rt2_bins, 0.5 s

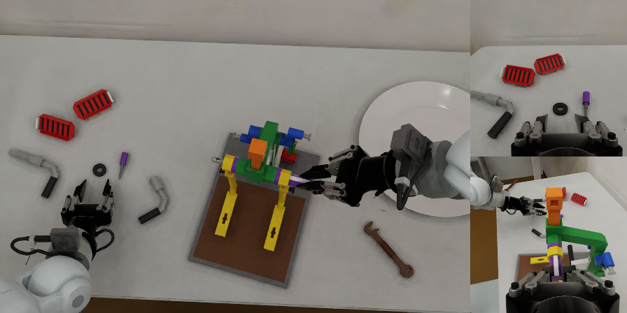R 469 -83 238, 14 69 -71, 98 -21 -1, 18. L 521 316 21, 86 8 -50, 10 -99 0, 46. Camera 113 -1 1092, 42 3 -91, 8 -100 0

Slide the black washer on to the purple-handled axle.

0 128 128 128 128 128 128 255 142 129 123 128 129 132 121
